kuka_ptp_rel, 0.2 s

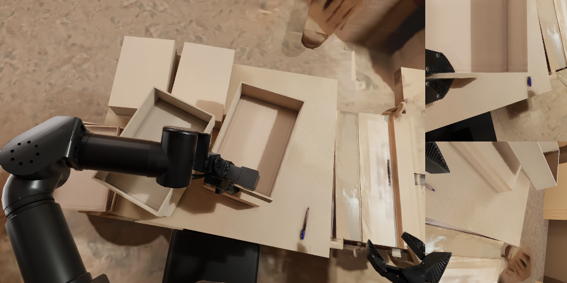R joints 34 -7 -59 -139 -3 41 74, 264 -445 298, 75 29 -59, 36 -93 0, 103. L joints 83 140 77 -125 59 50 -26, 326 -6 263, -8 -42 -90, -98 21 -1, 6. Camera 215 49 1096, 28 5 -96, 18 -98 0

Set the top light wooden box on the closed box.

L: PTP_REL {A1 4.02, A2 5.88, A3 -4.66, A4 5.93, A5 -0.38, A6 0.19, A7 7.12}
L: GRIP(0.0)
